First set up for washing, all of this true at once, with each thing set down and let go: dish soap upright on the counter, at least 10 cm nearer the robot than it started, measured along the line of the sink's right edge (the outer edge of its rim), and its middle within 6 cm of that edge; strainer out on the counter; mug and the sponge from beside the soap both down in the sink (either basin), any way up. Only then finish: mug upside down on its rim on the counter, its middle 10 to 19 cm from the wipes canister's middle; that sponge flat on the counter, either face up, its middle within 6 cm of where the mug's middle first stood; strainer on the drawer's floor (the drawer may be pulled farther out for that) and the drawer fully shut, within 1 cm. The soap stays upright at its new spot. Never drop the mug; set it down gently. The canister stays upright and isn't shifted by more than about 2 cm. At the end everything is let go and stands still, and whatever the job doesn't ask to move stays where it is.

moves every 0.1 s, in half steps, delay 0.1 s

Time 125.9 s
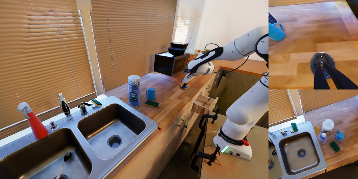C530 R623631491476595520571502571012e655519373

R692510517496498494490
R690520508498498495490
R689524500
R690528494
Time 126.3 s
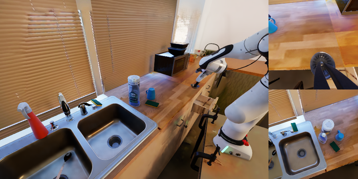C530 R651632492476595521570502571012e659519372

R689530491
R678542500498500495490
R666554510
R627580531
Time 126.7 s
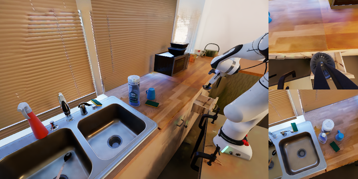C530 R677635489476594523570501571012e661520375

R598602550496498494490
R558632573495498493490
R535658588494498490490
R524664578491500487490
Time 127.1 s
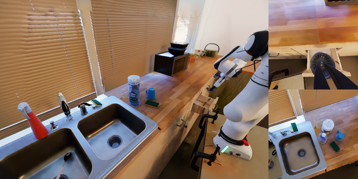C530 R685645494473593525570501571012e658521388

R520664561491500487490
R521654539492500489490
R525642521495500493490
R528634511498502495490
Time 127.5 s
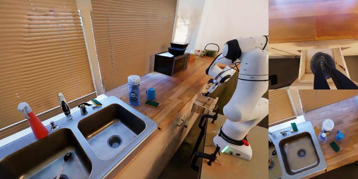C530 R684666502476594522569501572012e651529411

R528630507
R526628506
R522626504
R521618503
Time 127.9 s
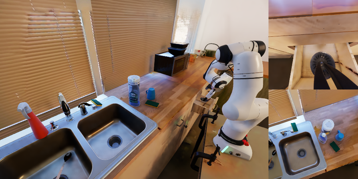C530 R685681503476594523570500572012e651537422

R519608502
R519586502
R518568500
R518554500
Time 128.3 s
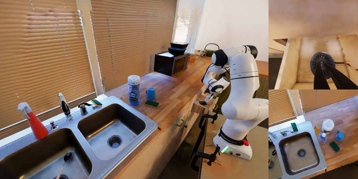C530 R686693503477595522569500572012e652544430

R516546499
R515544496
R514546494
R515548492
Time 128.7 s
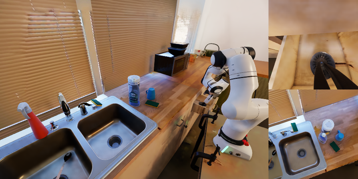C530 R686696504477595522569500572012e653546432

R515550492
R515546492
R514540494
R514536494
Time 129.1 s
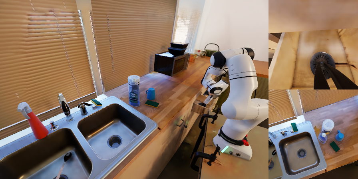C530 R686698504477595522569500572012e653548433

R514532494
R513530491
R513530491
R512528490
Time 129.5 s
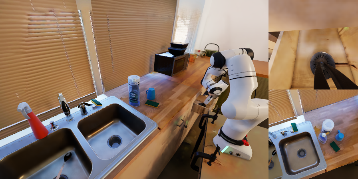C530 R686699504477595522570500572012e654549434

R510522494
R505512498
hold
hold
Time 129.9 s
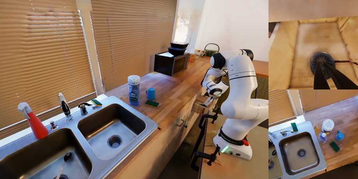C530 R688702503478595522570500571012e655550435

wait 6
R501500498
R501498498
R501498498500500500515
R501498498500500500515
R501498498500500500512
R502494501
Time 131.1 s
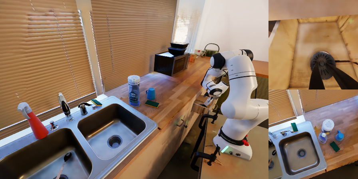C530 R688702503478595522570500571025e655550435

R501492503
R501492503
R501492503
R500468500
R500444500
R499396497
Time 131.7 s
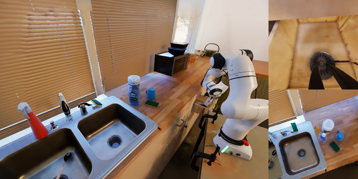C530 R688702503478595522570499571026e655550435

R494354495
R485326486
R474316476497500507500
R483338461497500507500
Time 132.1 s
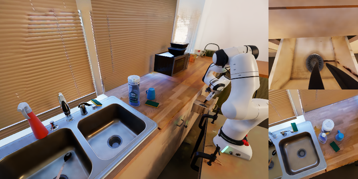C530 R692685507481595523570496572026e654542428

R496366449497502507500
R539398434495502506500
R573418422494502508500
R605452420492502507490
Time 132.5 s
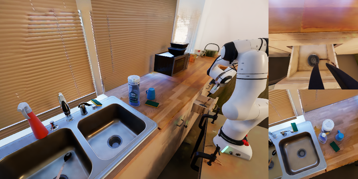C530 R696665505481595525570496572026e655532415

R624478422495502506490
R632504430502498514487
R635522441510496520492
R611546463519496529494
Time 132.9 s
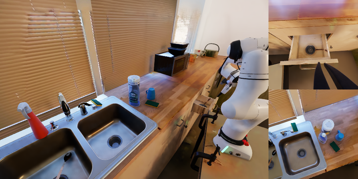C530 R715662495478594526571497570010e662530412

R588570483525496532500
R545608504528496538495
R510636520533496543500
R485644531530496539500
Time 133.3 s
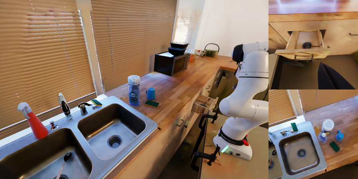C530 R729670490464585539571497570000e674537417

R475640532525496535500
R473608533515496523500
R474576534508496515500
R482536529505498509500
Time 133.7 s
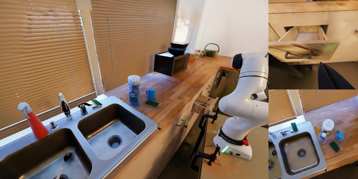C530 R726691493452573549571499571000e687551427

R487506523504498506500
R492490512504498506500
R494486504
R494488499
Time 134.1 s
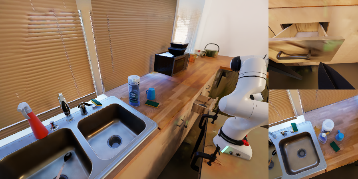C530 R725695496451572549570499571000e688556429

R490490497
R493492497
R495494496
R497496496
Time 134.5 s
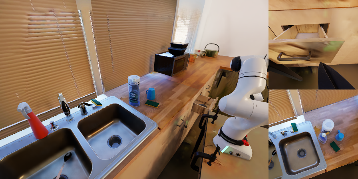C530 R724694496449571550570500571000e689556429

R499496497
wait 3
R490498506
R482498514501500503500
R473498523503500504500
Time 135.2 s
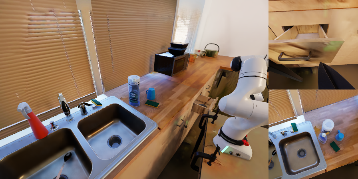C530 R724694496449570550570500572000e689556429

R468498529505500504500
R464498538506502505500
R462500542507502508500
R455500552509502509500
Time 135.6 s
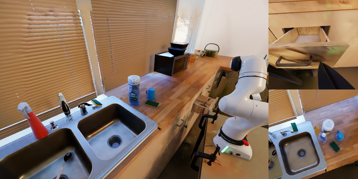C530 R720693499447568551569500572000e688556429

R447502559511502510500
R429502577515502514500
R414504590516502517500
R405506599520500519500
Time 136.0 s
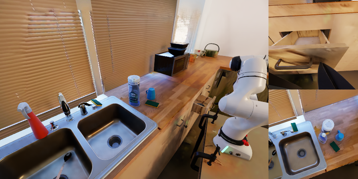C530 R714692505445563554570500571000e688557430

R405508600520498519500
R405508600520498519500
R407510600520500519500
R409510596520500519500
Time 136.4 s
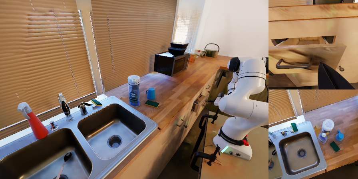C530 R701692517440554559570501571000e687560433

R412510595518500518500
R421510586517500515500
R429510577515500514500
R442510565513500511500
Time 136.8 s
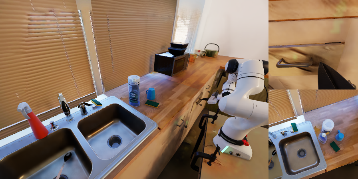C530 R689692530435543563570501571000e687565436

R451510556511500510500
R460510545508500506500
R465510541508500506500
R469512536507502503500
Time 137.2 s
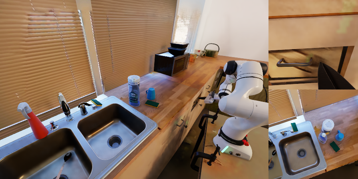C530 R685691534434539564570501572000e687568437

R470512534507502503500
R470512534505502503500
R468512533505500504500
R468512533505500504500
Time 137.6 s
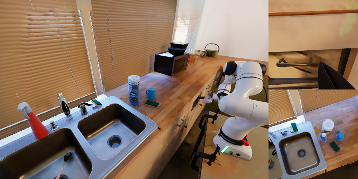C530 R683691537433536565570500572000e687569438

R467512535505502504500
R467512535505502504500
R468514533505502504500
R468514533505502504500
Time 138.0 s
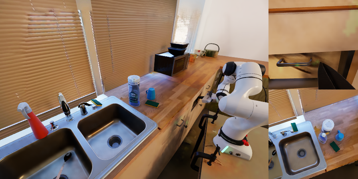C530 R681691539433534565570501572000e686570439

R468512533505502504500
R473512529505500503500
R477512524
R481514522
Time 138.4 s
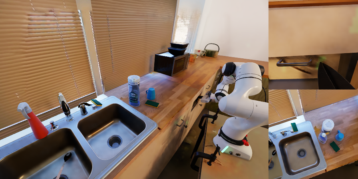C530 R679691541432533566570501572000e686571439

R481514520
R482514518
R482514518
R481512515
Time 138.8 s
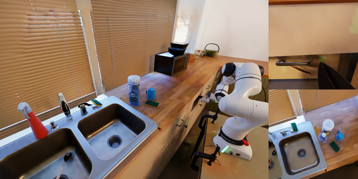C530 R679691541432532566570500571000e686572440

R480510515
R480508515
R480506515
R478506514
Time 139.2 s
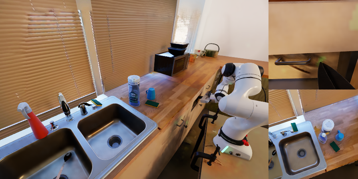C530 R679692541433532567570500571000e686572440

R478506514
R474506516
R470506521
R468506525
R465506527
R465506527
R465506527
R465506527
R465506527
R465506527
R465506527
R465506527
R465506527
R465506527
R465506527
R481502511496500498500
R498498495494500495500
R525492468489500490500
R550486442483500485500
R580480412478500481540
R600474386474500476540
R600468377473502478540
R590468379474502481540
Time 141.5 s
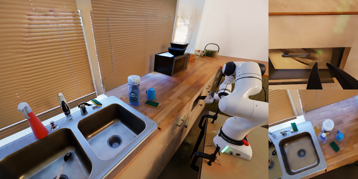C530 R689691535435540564569497572037e686568438

R566472396476502486538
R550480411478502490523
R531488431484502492507
R518494444487502496500
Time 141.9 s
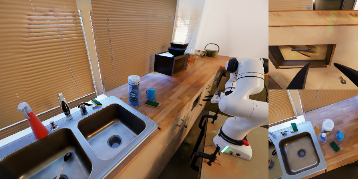C530 R699688525438549561569497572081e686561434

R511498454488502497500
R509498458488502497500
R510496461488502497500
R512496461488502497500
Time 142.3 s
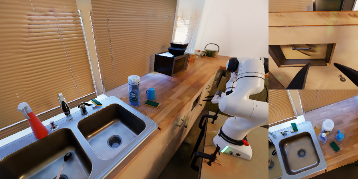C530 R699688524438550561569498572081e686560434

R509492467492502498500
R508490475
R505492485
R501498494
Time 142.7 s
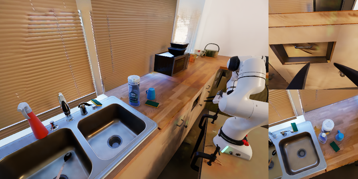C530 R701687519439553559570500572081e686557432

hold
R497506505
R499506506
R499506506
R499506506
R499506506
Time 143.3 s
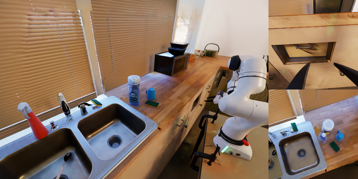C530 R700686518439553559570500571081e686556431

R502506505
R503506504
R505506504
R505506504
R505504504
R505504504
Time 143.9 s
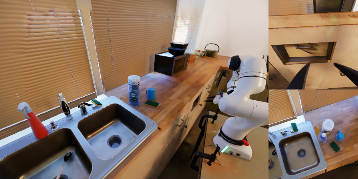C530 R700687519439553559570500572081e686557431

R503502504
hold
hold
hold
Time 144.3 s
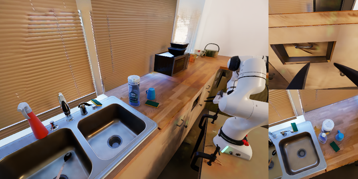C530 R701687519439553559570500572081e686557432

hold
hold
hold
hold
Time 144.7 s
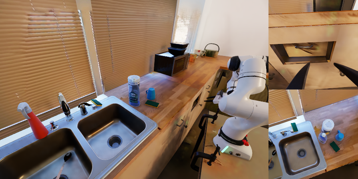C530 R701687519439553559570500572081e686557432

hold
hold
hold
hold
